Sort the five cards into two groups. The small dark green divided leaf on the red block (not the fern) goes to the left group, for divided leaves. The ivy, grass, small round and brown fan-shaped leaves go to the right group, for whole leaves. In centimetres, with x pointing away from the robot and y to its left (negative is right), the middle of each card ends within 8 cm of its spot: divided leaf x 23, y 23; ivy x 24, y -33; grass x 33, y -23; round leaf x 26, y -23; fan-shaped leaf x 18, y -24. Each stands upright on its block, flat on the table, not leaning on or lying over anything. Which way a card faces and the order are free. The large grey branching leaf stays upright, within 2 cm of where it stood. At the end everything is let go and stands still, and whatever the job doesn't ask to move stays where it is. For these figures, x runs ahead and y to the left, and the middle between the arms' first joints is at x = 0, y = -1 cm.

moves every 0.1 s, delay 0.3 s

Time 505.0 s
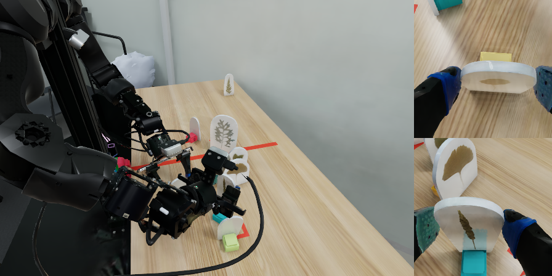C536 R518603342549547573584498445047e450541299 L485617350544566438419500442056e426563415

R500500499500500500525 L499500501501500500527
R500500500500500500521 L500499500500501500522
R500499500500500500505 L501496497
R498496498 L499493501
R497493495 L497490504
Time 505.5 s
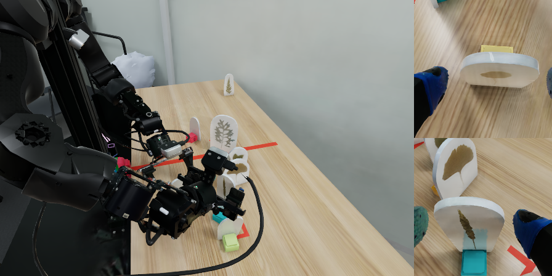C536 R518603342549547573584498445071e450541299 L484618351543568440419500442081e425564416

R492486492500501501500 L494486515500499500500
R487480490500502501500 L491483522
R487476495499505500500 L493483528500498501487e489498532
R486477503500507501500 L494484530500498501487e491496531
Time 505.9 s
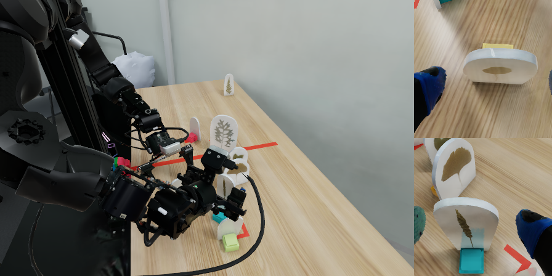C536 R518601340549547573583498445071e449539297 L483616353543568440418501442081e424564418

R487478517501509501494 L497486532501498500477
R490480523500512501494 L499486532501497501483
R490481531500513502491 L502488532501497501478
R491483533500513503494 L503489532501497501486
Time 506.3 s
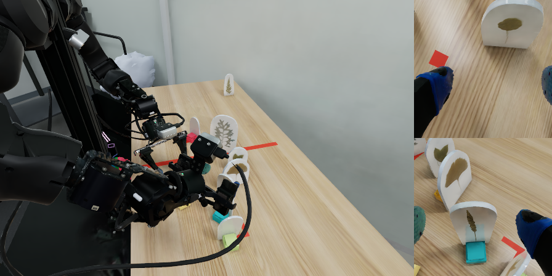C536 R515592338557548567577497436070e444530290 L480612365543570443420500440066e419563429

R492486535501512503500 L505489533501497501492
R493489534500512503500 L506489534501497501500
R494491528501509502500 L507489534501497500500
R496491521502505501500 L507489534501497500500
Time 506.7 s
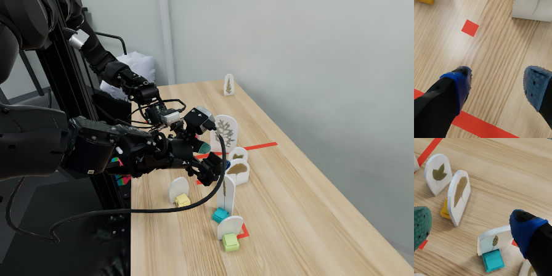C536 R513585347570552550560496420061e443527289 L480608380544573448424500435041e416560439

R498496510 L506489534500497500500
R499498507 L506489534500498500500
R499499503 L506490535501498500500
R499500502 L507489534
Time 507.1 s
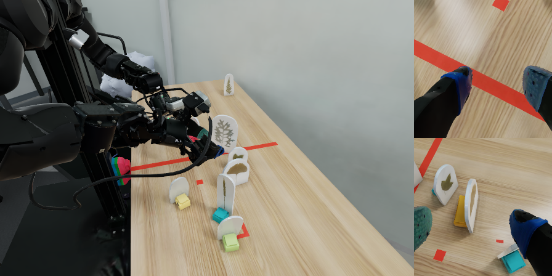C536 R512583354573553543551498414061e444532291 L482606393545575451426499432040e414556445

R499500502 L507490535500499499500
R499500502 L507491536501498500500
R499500502 L506492535
L506492531
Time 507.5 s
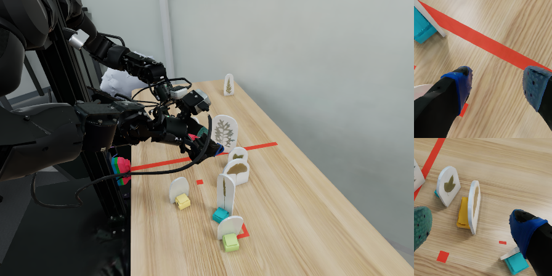C536 R512582355573553543551498414061e444532291 L483603406545576452428500431040e412552451

L505495523500499500500
L505496518
L505496515
L505496516500499500500
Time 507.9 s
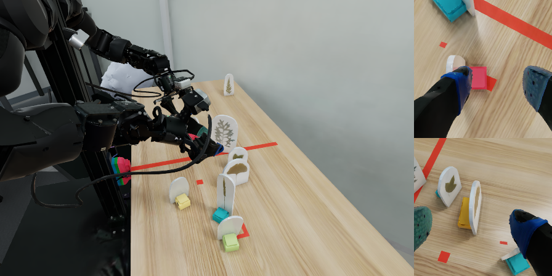C536 R511582355573553543552499414061e444532291 L485601420545577455429500430040e411548455

L504496513
L504496509e504490507
L503497507e505490507
L502499507
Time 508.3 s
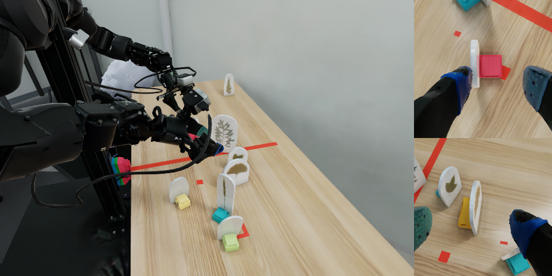C536 R511582355573553543552499414061e444532291 L486601425545577455429500429040e412546457

L503500506
L503500507
L503499505
L502499502e504494504
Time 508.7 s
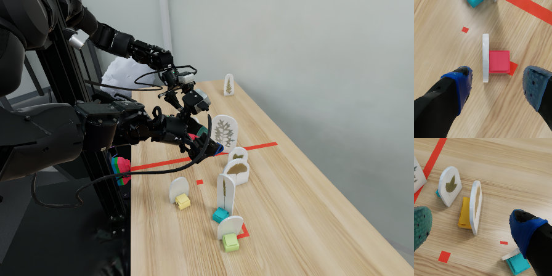C536 R511582355573553543552499414061e444532291 L487600429545577455430500429040e413544458

L502498499e503494504
L501498501
L502497500
L502498500
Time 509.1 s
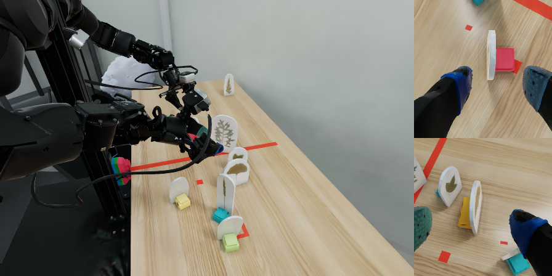C536 R511582355573553543552499414061e444532291 L487601430545577455429500429040e414543459

L501498499
hold
hold
hold
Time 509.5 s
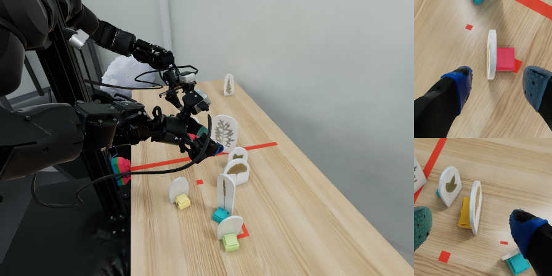C536 R511582355573553543552499414061e444532291 L487601430545577455429500429040e414542459

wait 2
R501502503500502500500
R503505507499503499500
R506511515499507499500
R508515519499510498500
R508518524500511499490
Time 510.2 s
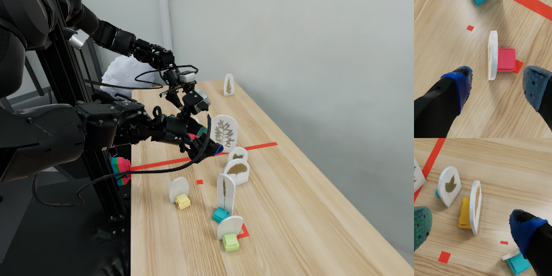C536 R511583357574553542550498414061e444536294 L487600430545577455429500429040e414542459

R509520524499511499490e499539537
R510520524499510498482e494538541
R510522522500510499487
R509525518498509501481
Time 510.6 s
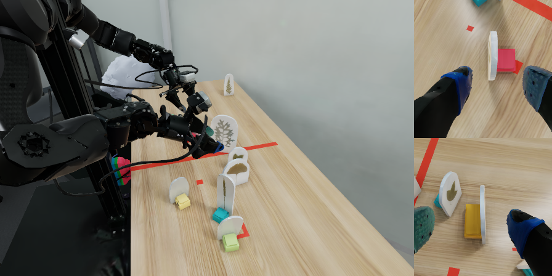C536 R514589364580551532539496408055e446547303 L487600430545577455429500429040e414542459

R508521517498507501487
R507515511499505500492
R508512507500504500500
R509509506499503499500e493508521
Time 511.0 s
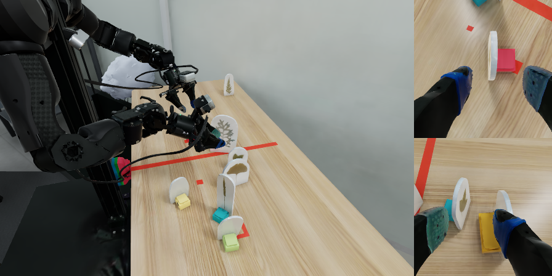C536 R518596374584550522529494404032e444559318 L487600430545577455429500429040e414542459

R507507506e490508521
R503510504
R501513500500502502500
R502507500
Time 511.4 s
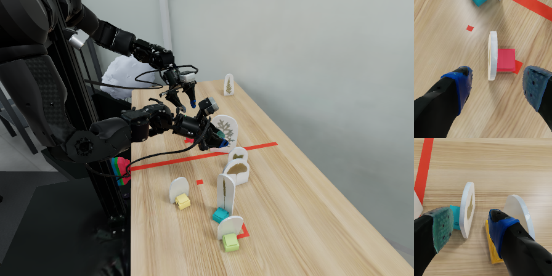C536 R521599379586548518525492404027e443562327 L487600430545577455429500429040e414542459

R503505502e492504513
R504505502e492504515
R502509501500502502500
R500509498
